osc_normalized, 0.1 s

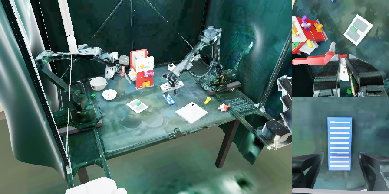R -32 -99 53, 25 -1 -97, -1 -100 1, 54. L -18 227 296, 20 -58 -79, -75 42 -51, 7. Camera -1021 484 936, 73 -30 -62, -38 -93 0

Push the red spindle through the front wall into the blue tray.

[0.002, 0.003, -0.013, 0.000, 0.000, 0.000, -1.00, 0.000, 0.000, 0.000, 0.000, 0.000, 0.000, 1.00]
